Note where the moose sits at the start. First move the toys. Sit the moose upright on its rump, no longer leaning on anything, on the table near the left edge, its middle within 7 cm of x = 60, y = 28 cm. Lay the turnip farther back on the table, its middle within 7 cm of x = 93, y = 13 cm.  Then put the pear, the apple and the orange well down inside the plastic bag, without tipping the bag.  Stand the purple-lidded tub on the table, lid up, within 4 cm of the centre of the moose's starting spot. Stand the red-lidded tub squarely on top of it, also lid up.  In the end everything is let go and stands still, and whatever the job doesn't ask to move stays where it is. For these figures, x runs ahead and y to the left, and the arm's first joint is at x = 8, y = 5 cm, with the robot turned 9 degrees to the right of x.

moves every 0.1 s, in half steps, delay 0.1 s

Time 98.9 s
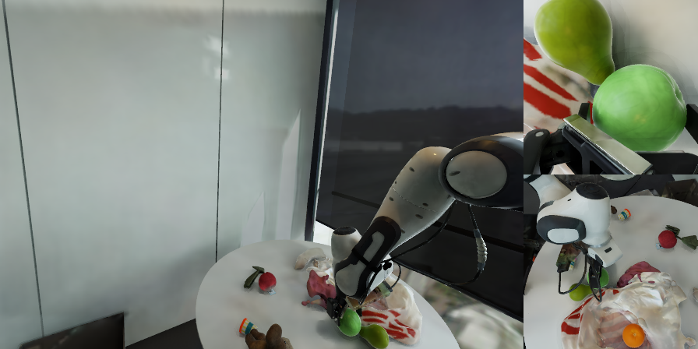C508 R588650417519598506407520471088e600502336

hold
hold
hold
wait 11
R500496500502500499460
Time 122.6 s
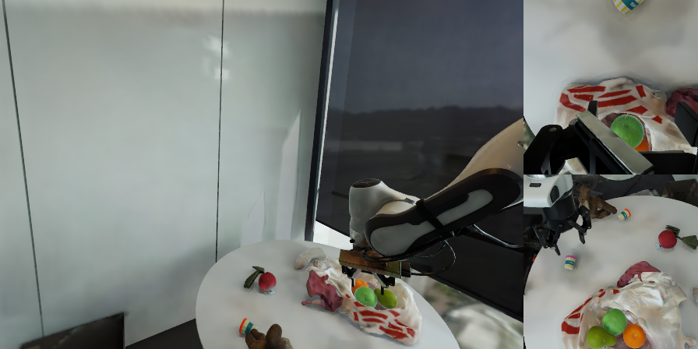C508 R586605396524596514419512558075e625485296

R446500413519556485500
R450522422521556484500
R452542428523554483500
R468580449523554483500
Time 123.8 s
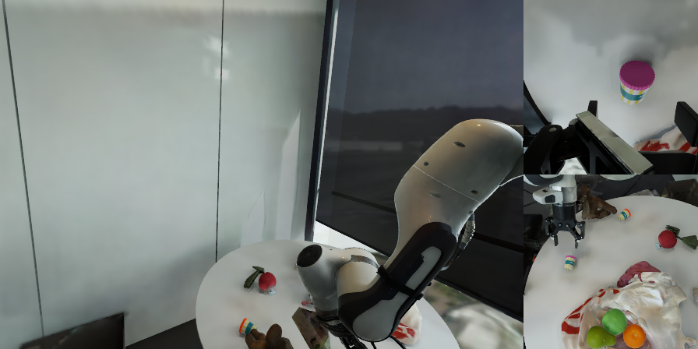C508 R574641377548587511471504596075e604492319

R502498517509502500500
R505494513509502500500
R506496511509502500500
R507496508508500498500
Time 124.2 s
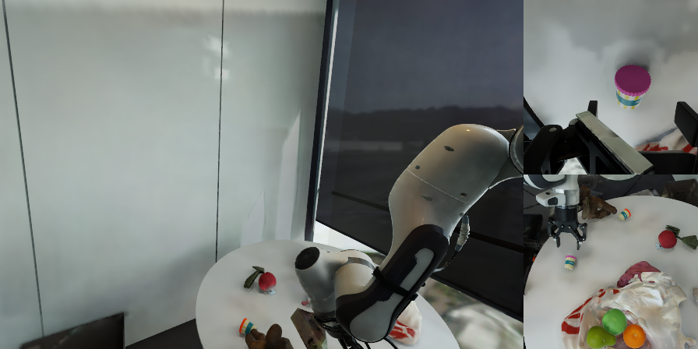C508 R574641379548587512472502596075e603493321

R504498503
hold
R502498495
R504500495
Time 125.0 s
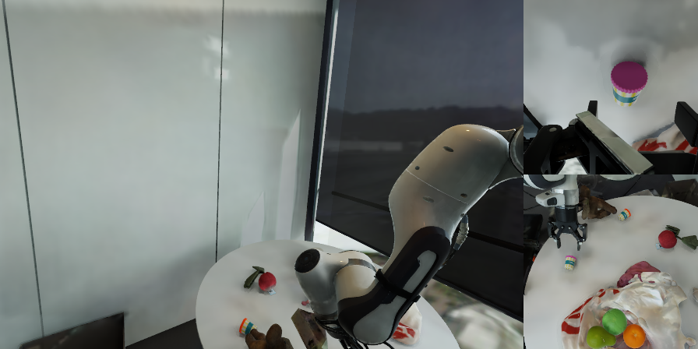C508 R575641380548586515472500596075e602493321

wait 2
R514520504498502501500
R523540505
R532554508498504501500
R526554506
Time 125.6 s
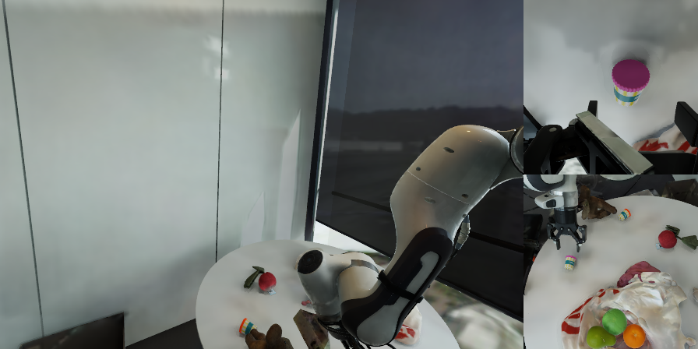C508 R578643380548586515472499596075e602494322

R522554506498506501500
R516550507
R514546508
R512542509
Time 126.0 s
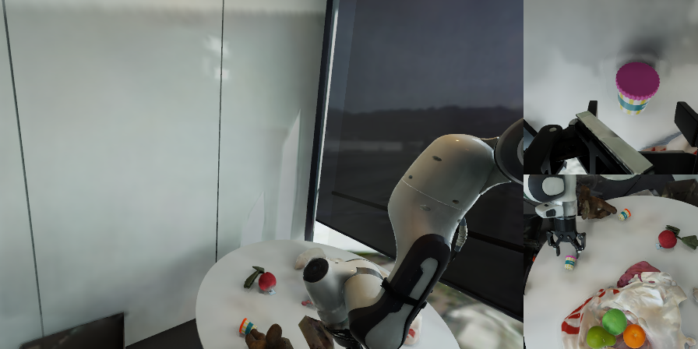C508 R581648380548587514473499596075e601495325

R511538508
R509536509497504499500
R508534507
R508534510e477518520
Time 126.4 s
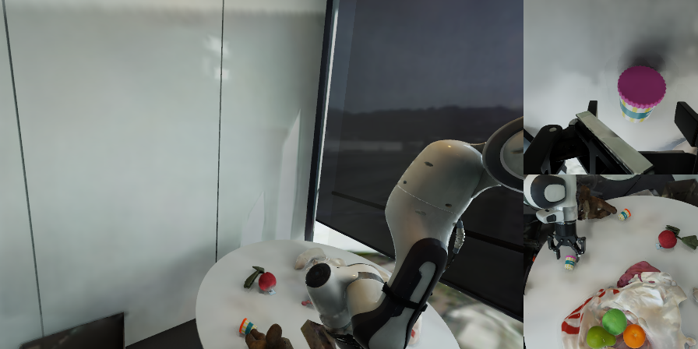C508 R583652380548586513474499597075e600497327

R506530511e477518517
R502524508
R497520504
R496516505
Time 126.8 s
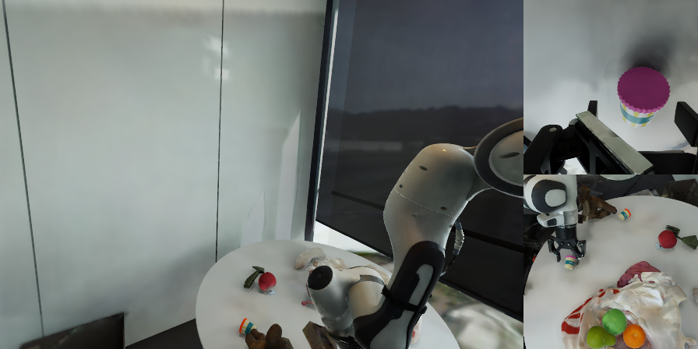C508 R584653381548587513475499597075e599498328

R496516505
R496516505
R496514505
R496510505
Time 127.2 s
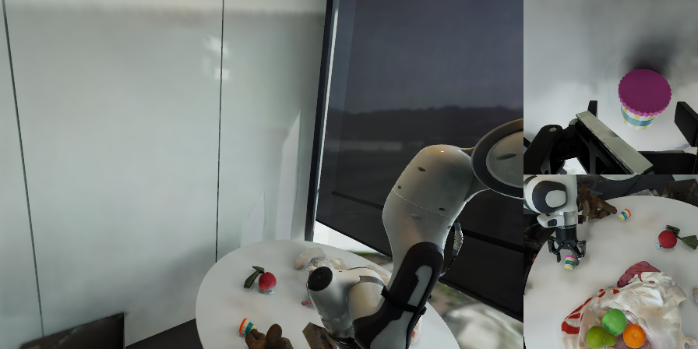C508 R584654381548587513475500597075e598498329

R496506505
R496502502
hold
hold
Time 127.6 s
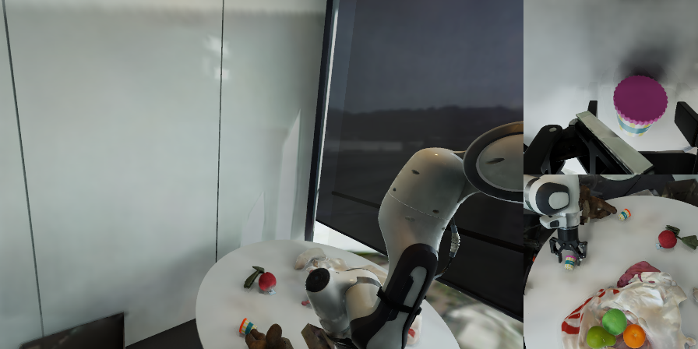C508 R583656382549587513475500597075e597499330

R501498497
R501496497
R501496497
R501496497
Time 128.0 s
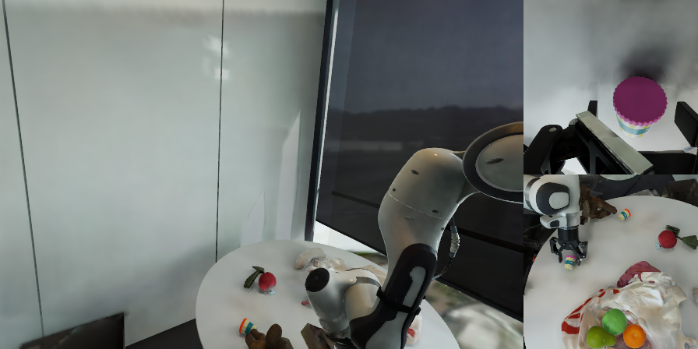C508 R583656382548587512475500597075e597499330

R502496499
R502496499
R502496499
R502496499
R502496499
R502496499
R502496499
R502496499
R502496499
R502496499
R504498498500500500460
R504498498500500500460
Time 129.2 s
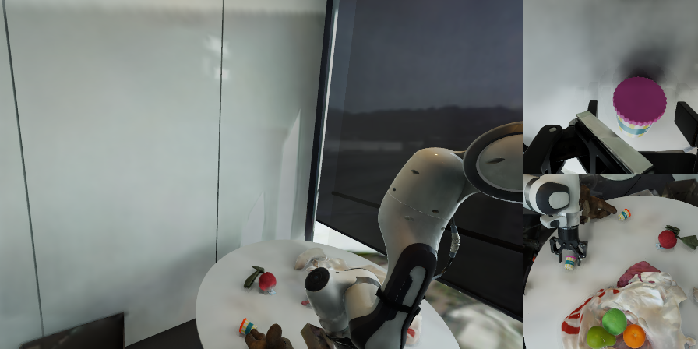C508 R583656382548587512475500597072e597499330

R504498498500500500460
R504498498500500500460
R504500498500500500460
R504500498500502500460
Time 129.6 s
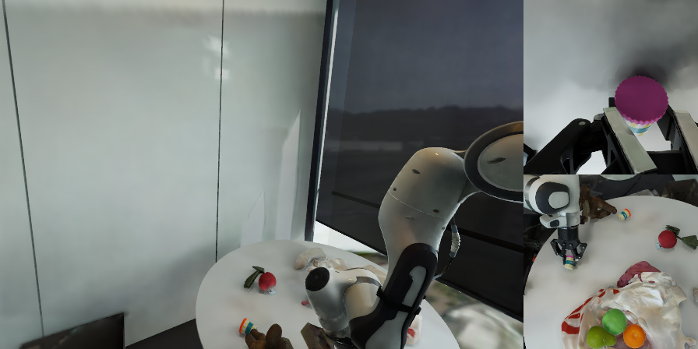C508 R583655382548587512475500597040e597499330

R502502499500500500461
R500500500500500500461
R500500500500500500461
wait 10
R491482512496498502490
R480464522492496502490
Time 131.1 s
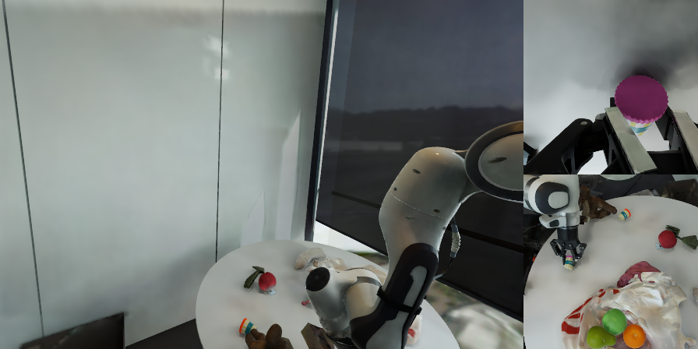C508 R583655382548587512475500597038e598499329

R470462532479488507490
R461466542469480510490
R461478542462474514490
R463488541459470513490
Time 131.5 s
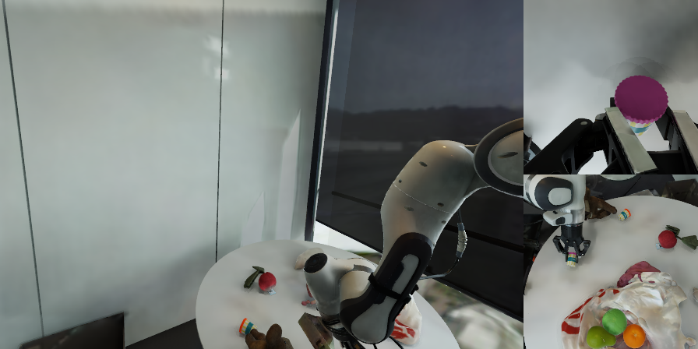C508 R579650386543590504467512594038e600498329

R466496537459468516490
R464504534457468517490
R463510532458468519490
R463514532456468520490
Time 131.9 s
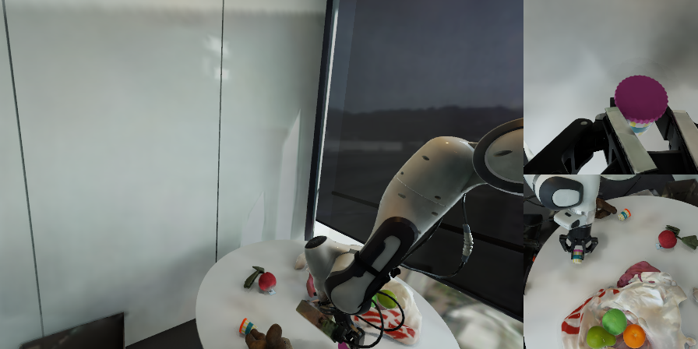C508 R576647389535593491451526583038e603498332

R463516532457468521490
R461516533457470521490
R462516535458470523490
R462518535459470525490
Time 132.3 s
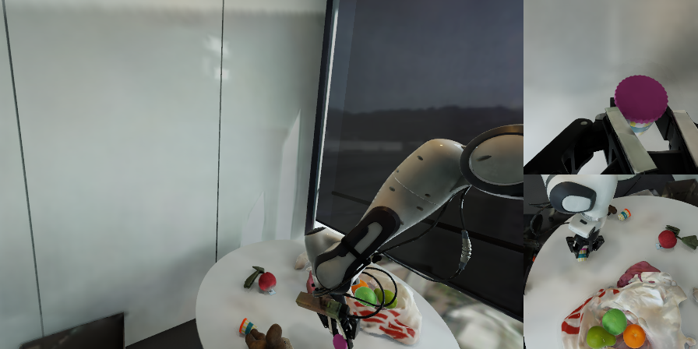C508 R573646392529594479436535569038e604501337

R462518535461470528490
R461518533461470528490
R461516533460472531490
R462516535461472533490
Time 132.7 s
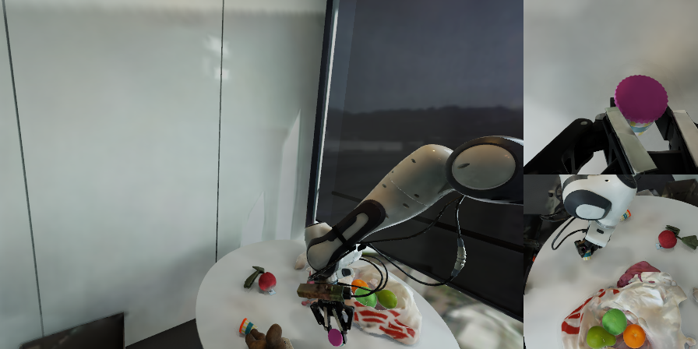C508 R569646395520591464420536547038e607506345

R460516536462472535490
R461516537464474534490
R461516537465474535490
R460518540464476538490
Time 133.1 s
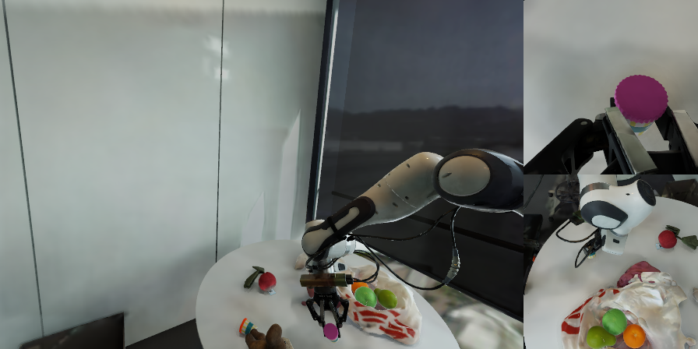C508 R566645398513587452409529530038e609511351

R459518541465476540490
R459520545465478540490
R456522549468478541490
R454524550469482540490
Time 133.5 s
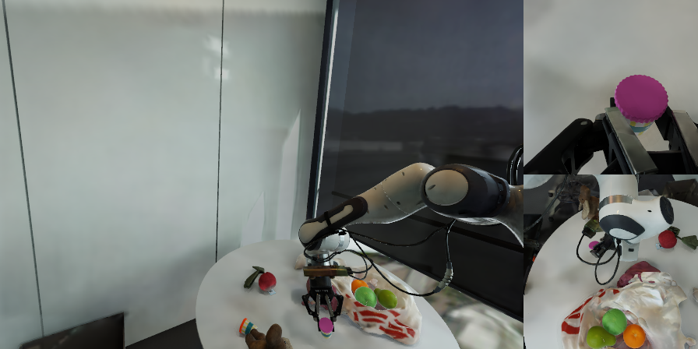C508 R561644402504579438401512510038e611522360

R461526542477488529490
R467532539485496518490
R472534536490500510490
R474532532491502505490
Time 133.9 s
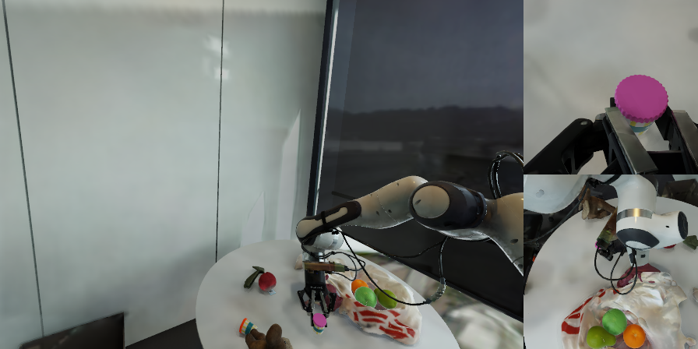C508 R557646406499574433400501503038e611531366

R480528527493502504490
R486532524
R490536519
R493538516
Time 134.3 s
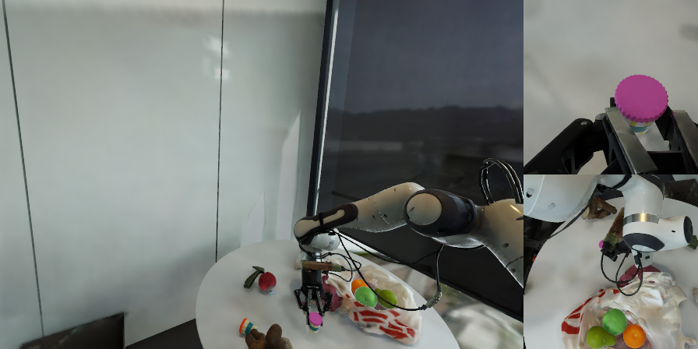C508 R555647409497572431400497502038e611536368

R494540515
R496538514497504495490
R498532513497504495490
R500528512499502494490
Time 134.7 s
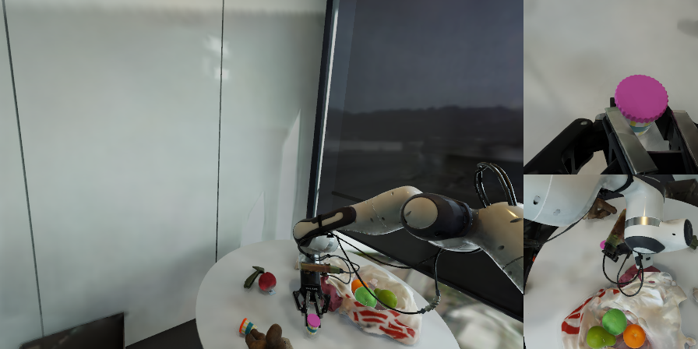C508 R553650409496572430400497502038e610538369

R501524511499502494490
R504522511499502494490
R504522511499504494490
R506522511499504494490
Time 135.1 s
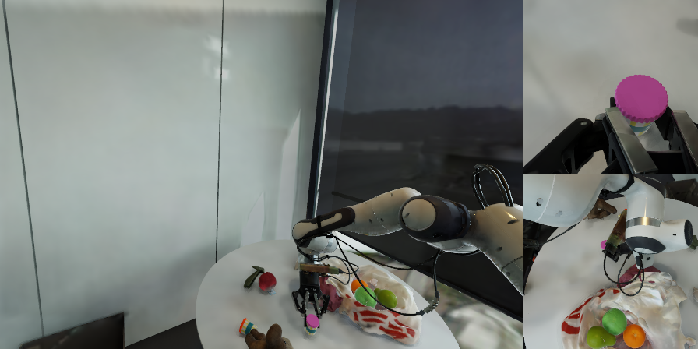C508 R553650409496571430400496502038e610540369

R507520508501502493490
R506512506502502495490
R503504505
R502498504
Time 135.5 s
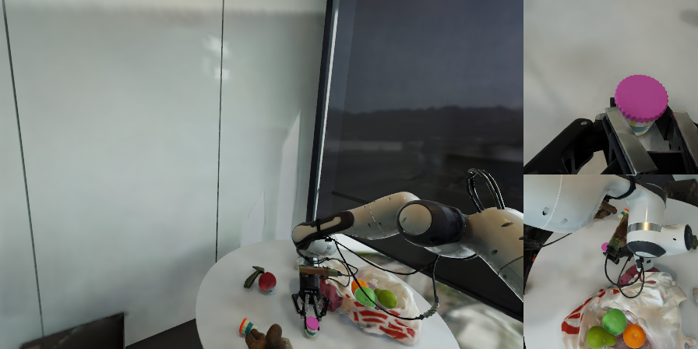C508 R553653410496571430400498503038e609543370

R503496501
R502496499
R504496498
R503496496
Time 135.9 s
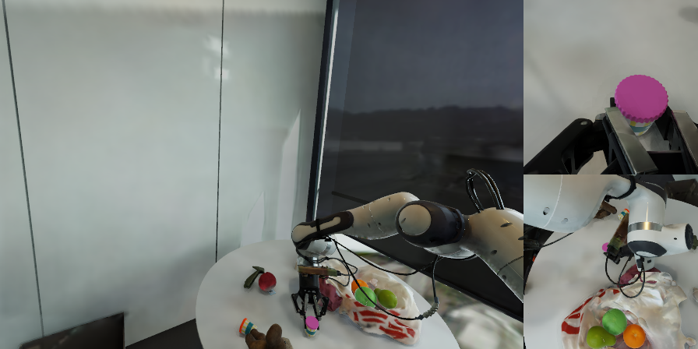C508 R553653411497571430400499504038e609543370

R503496496
R503496496
R503496496
R503496496
R503496496
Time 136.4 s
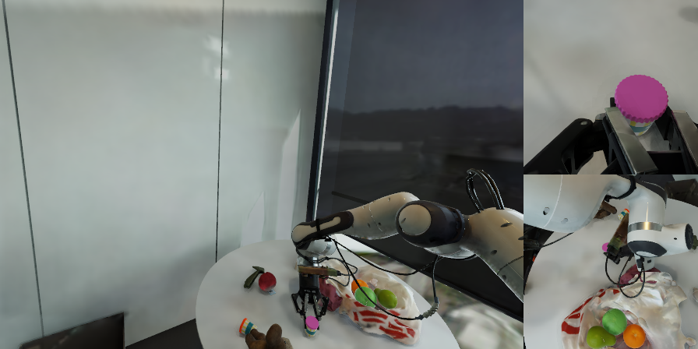C508 R553653411497572430400499504038e609543370

R503498496
R503498496
hold
hold
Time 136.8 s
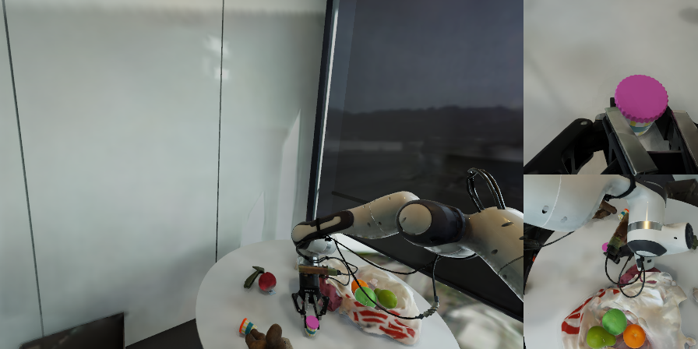C508 R554653411497572430400499503038e609542370

hold
hold
hold
hold
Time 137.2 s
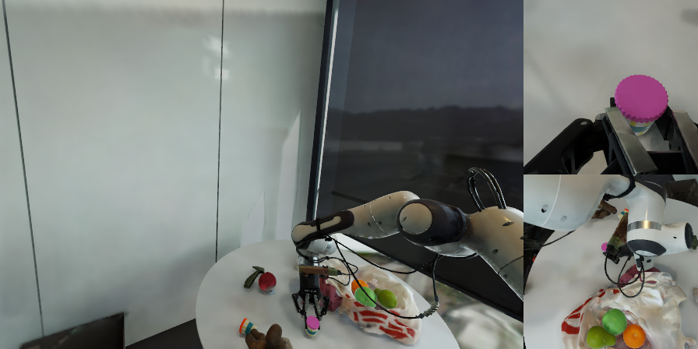C508 R554652410497571430400499503038e609542370

hold
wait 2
R498502501500500500533
R498502501500500500533
R498502501500500500533
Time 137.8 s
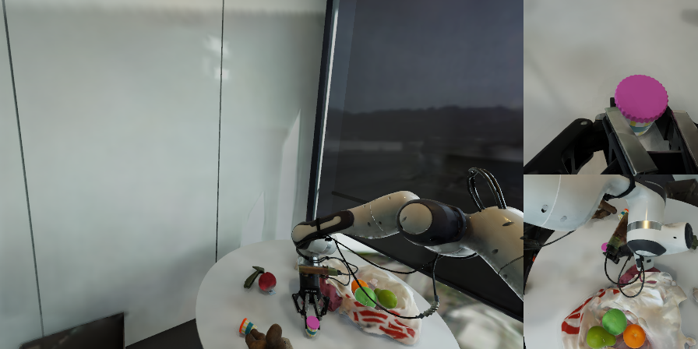C508 R554652410497571430400499503042e609542370

R498502501500500500525
R500472525500500500516
R500442550500500500506
R493406554507490508500
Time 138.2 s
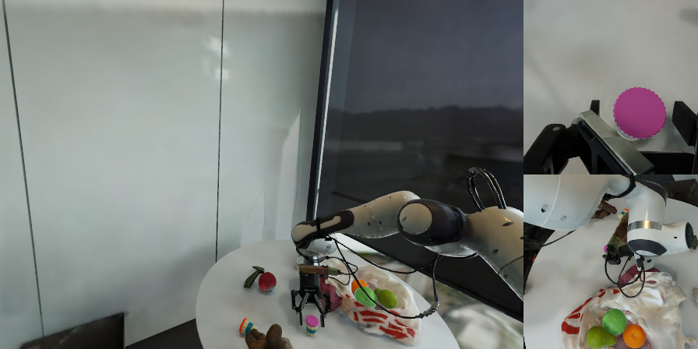C508 R554651411497572430400499503072e609542370

R485384547514480513500
R454404521519468517500
R434428500524460519500
R423462485524454519500
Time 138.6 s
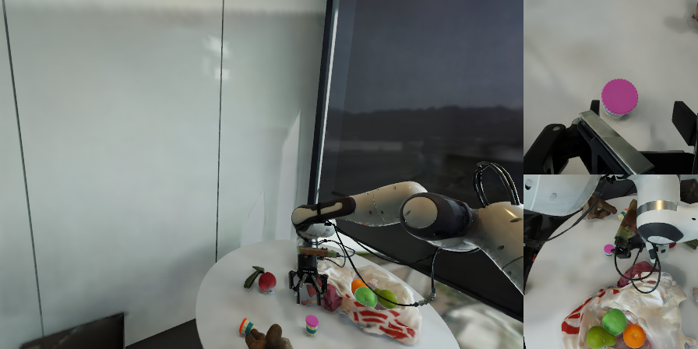C508 R549635419498578437401492493071e608536368

R420488480526452518500
R424504482526452518500
R428508485526452518500
R432506489527452515500
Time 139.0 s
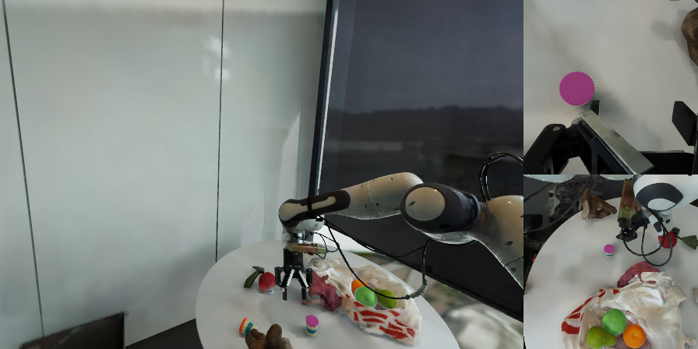C508 R537633416503584447405486472071e603532364

R435502490527450515500
R433500491526450513500
R433500491525448512500
R432500492524448510500
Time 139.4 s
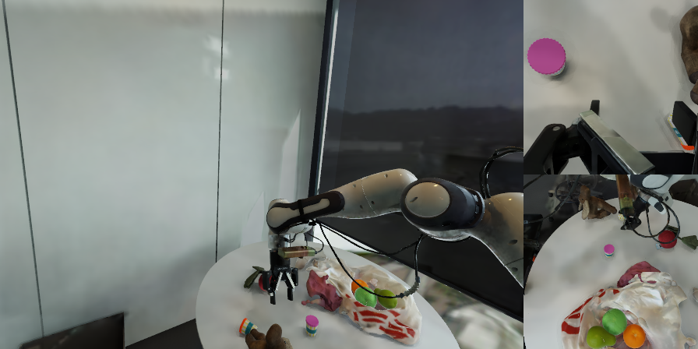C508 R524634414509592461417486446071e598529361

R427500492524448510500
R423500492523448508500
R418500492522446506500e450504475
R409500493522446502500e438516475
